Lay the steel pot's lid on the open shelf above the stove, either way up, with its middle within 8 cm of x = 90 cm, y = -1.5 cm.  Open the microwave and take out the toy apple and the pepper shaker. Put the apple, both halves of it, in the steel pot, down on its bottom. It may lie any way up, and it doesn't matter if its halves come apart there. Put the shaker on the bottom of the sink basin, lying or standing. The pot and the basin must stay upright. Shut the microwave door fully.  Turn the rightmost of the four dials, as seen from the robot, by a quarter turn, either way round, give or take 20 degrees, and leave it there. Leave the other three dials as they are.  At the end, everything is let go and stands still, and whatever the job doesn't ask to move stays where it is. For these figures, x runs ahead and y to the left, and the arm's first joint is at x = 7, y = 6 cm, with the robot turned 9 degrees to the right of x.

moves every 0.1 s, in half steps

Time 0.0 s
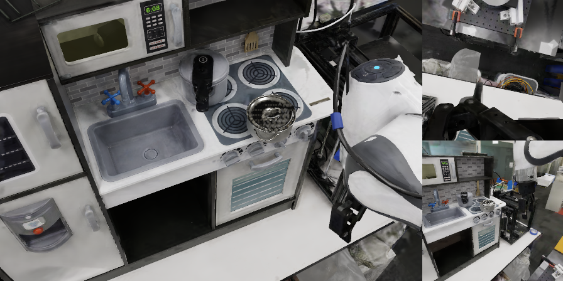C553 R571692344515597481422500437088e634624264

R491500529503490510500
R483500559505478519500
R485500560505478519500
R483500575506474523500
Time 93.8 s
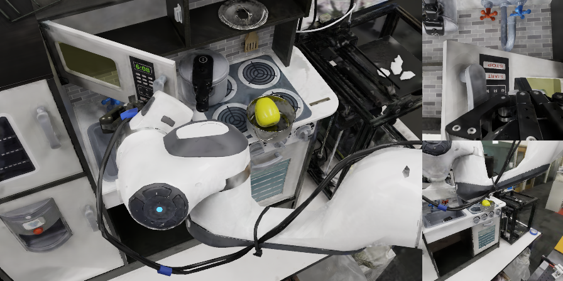C553 R465657395475542587404499472000e594623301

R554506554504486499500
R551504556504484499500
R545506550504484499500
R541506557504484499500
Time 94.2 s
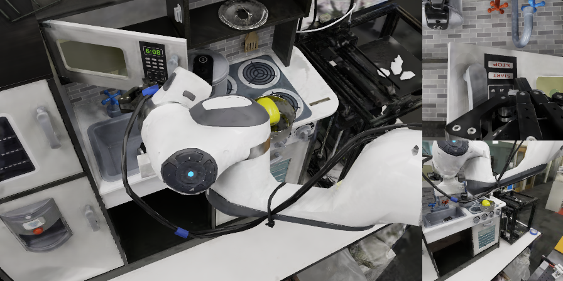C553 R469657405471541586405499469000e596623303

R535506561503484497500
R529506552503486497500
R520510559501486498500
R508516566499486498500
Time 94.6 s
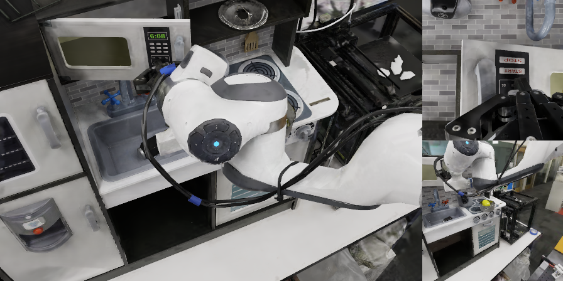C553 R474655417467540585407501464000e597623306

R500518560500486500500
R489514565498488501500
R482512561498488501500
R476508556498488501500
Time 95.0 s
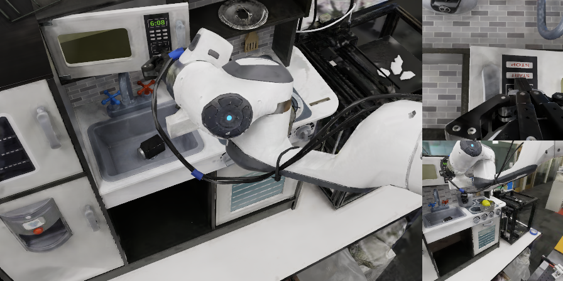C553 R475657427464541584408501460000e595625310

R477506544501490502500
R477506537501490502500
R479506531501492502500
R482506526501492502500
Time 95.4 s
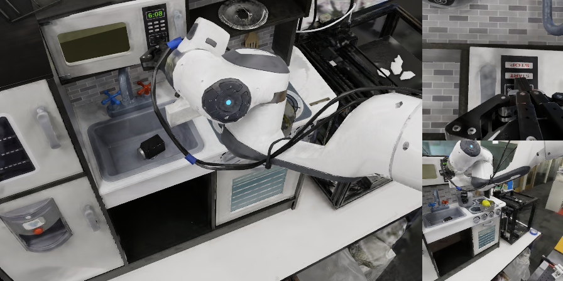C553 R474657433462541583409502458000e591627314

R484506523499492502500
R484506519499492502500
R486506518499492502500
R486506516499494502500
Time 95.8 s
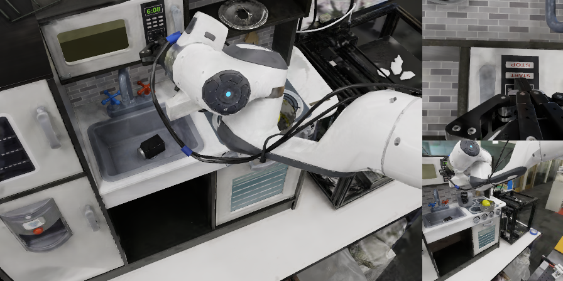C553 R473657436461541582410501457000e590628316

R486506516499494502500
R485506513501494502500
R487506506501494502500
R488506501499494502500
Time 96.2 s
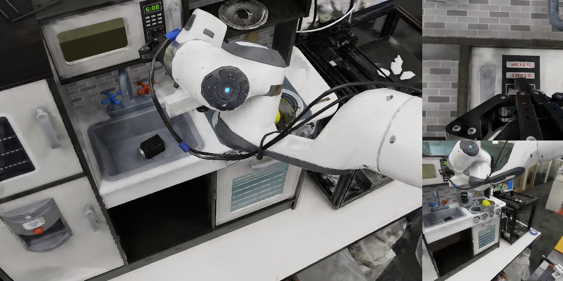C553 R472657438461541582410502456000e589629317

R488506501499494502500
R488506501499494502500
R488506501499494502500
R490506503
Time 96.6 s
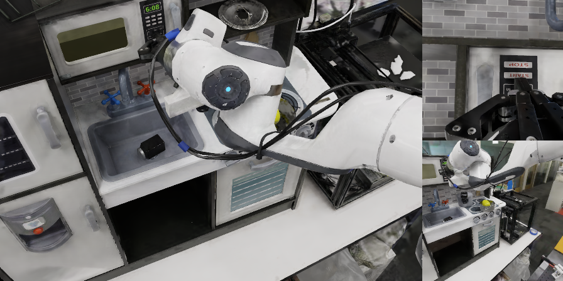C553 R472657438460541582411501455000e589629317

R495506504
R495506505
R497506505
R497506505
R497506505
R497506505
R497506505
R497506505
R497506505
R497506505
R509508479
R520510451
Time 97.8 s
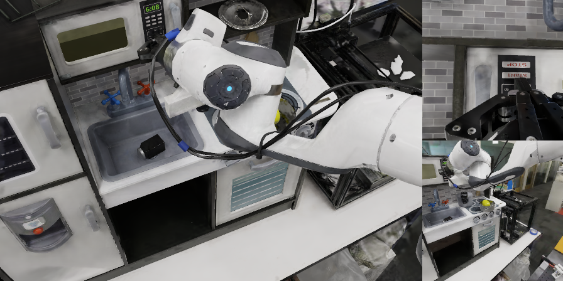C553 R471657437459541581411501454000e589629317

R532514429
R554524410500502500500
R576528398
R588530397500504500500
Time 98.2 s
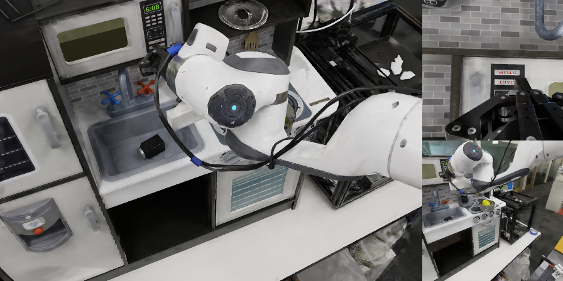C553 R472659431457540581412501453000e592627314

R602538405499506498500
R611546413499508496500
R617554420501510496500
R598544434501508498500
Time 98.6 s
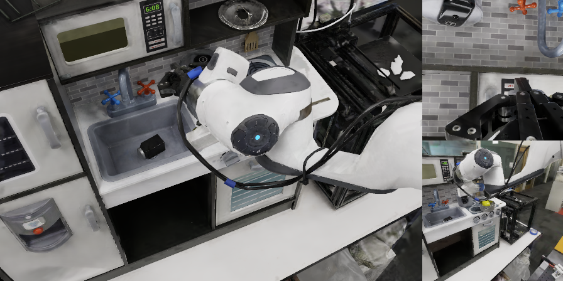C553 R482665422459539582411503454000e601622307

R598544434501508498500
R600544435501508498500
R608548433503510497500
R595538438502510499500
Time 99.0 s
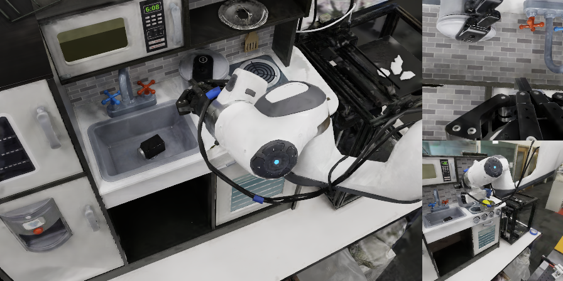C553 R492671417461539583410505456000e608620303

R598538435502508499500
R600540433504508499500
R607546429506508498500
R593536437504508499500
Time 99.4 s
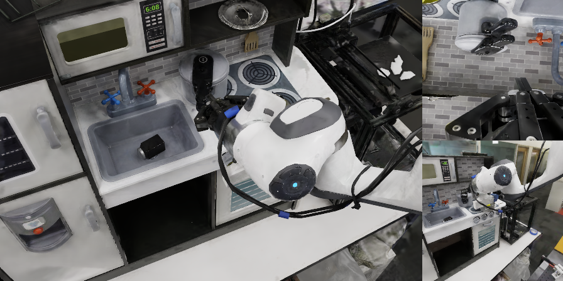C553 R501678412464540584410507458000e614619298

R594536435504508501500
R596536434506508500500
R603542430508508500500
R591534438506506500500
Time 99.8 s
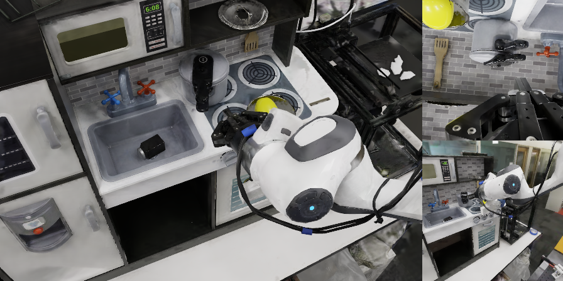C553 R510684406467539586409509460000e620618294

R594534435506506500500
R598534435509506502500
R606542431509508502500
R591534440507506502500
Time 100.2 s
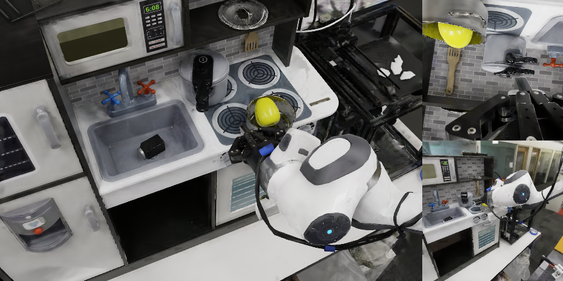C553 R519690401469539587408511463000e626618290

R593534439509506502500
R598534442509506502500
R606542440511506501500
R589532446509506502500
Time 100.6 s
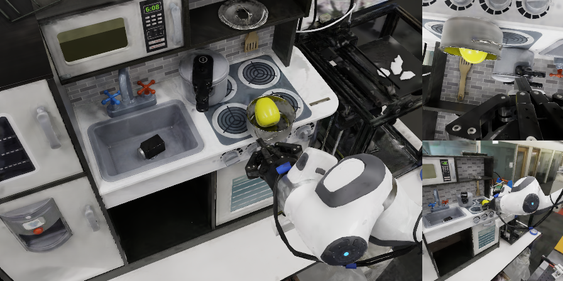C553 R528696396472539588407513465000e631619285

R591536454509506502529
R594540464511506501529
R598548471511506501529
R601556482511506501516
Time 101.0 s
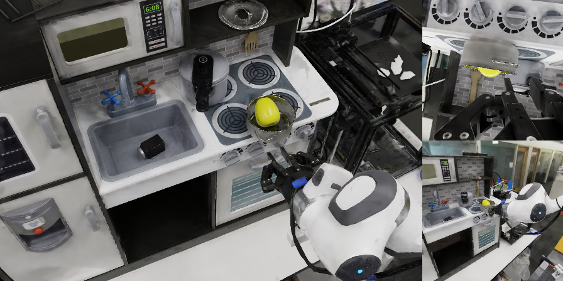C553 R538703395476537590407516468028e635620283

R598560494511506501500
R596560503511506501500
R574544498507504504500
R567550502507504502500
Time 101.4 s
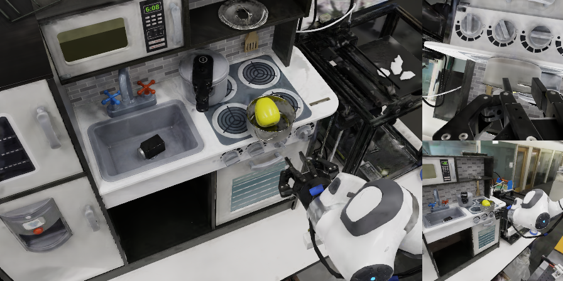C553 R549711397479534591406519471029e635620283

R565556509507504502500
R571568518508504500500
R559562511504504501500
R556566514504504501500
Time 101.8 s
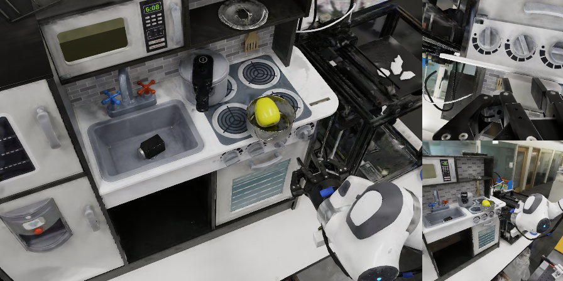C553 R557718402482532593406521474029e632619286

R555566518507502502500
R558568523507502502500
R554570537
R544566546502502501500
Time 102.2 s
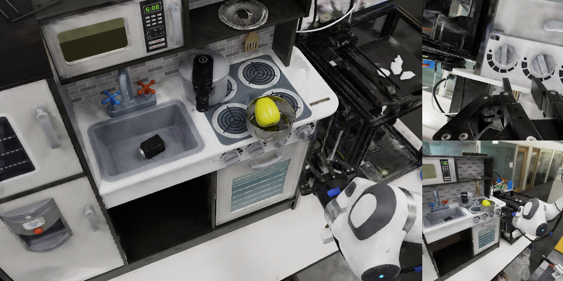C553 R565726408485530594405524477029e626618293

R527548538
R508536552
R495528557504496505500
R492522554504496505500
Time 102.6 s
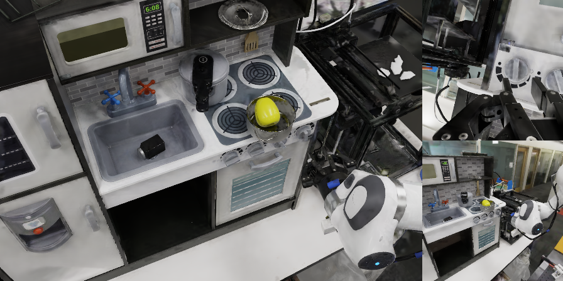C553 R567730416487530594405525479029e620618300

R491522550502496506500
R490522540502496506500
R492520531500496506500
R493516521500496506500
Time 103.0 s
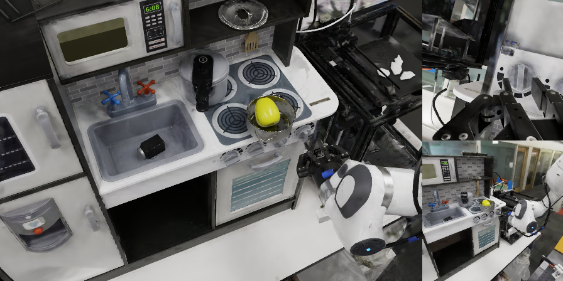C553 R566733425487529595405525479029e612620307

R495514514500496506500
R494510508500496506500
R495510505500496506500
R495508505500494506500
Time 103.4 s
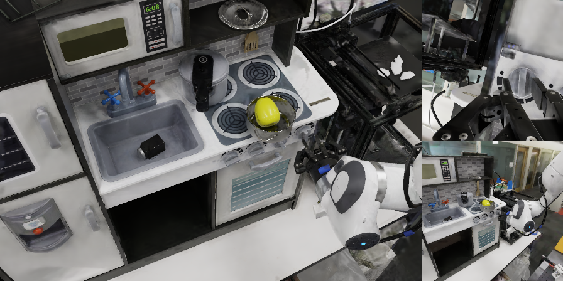C553 R565734428488529595406526480029e609621310

R497510505498494507500
R497510505498494507500
R498508499498496507500
R498506492498496507500
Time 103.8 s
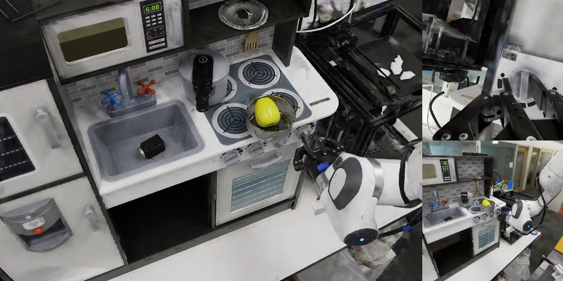C553 R565735431487529595406526480029e607622312

R499504488498496507500
R498504486498496507500
R500504484498496507500
R500504484498496507500
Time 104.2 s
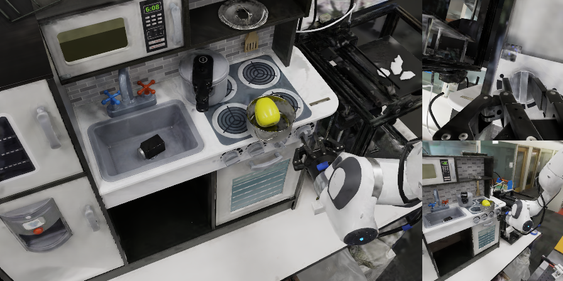C553 R565735431487529595405525479029e607622312

R500502485500496506500
R503500487
R503500487
R501498487
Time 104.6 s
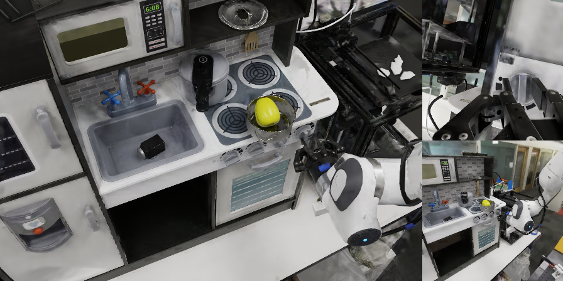C553 R565736431485529594405523478029e607622312

R499494490
R498490494
R497488497
R499488496
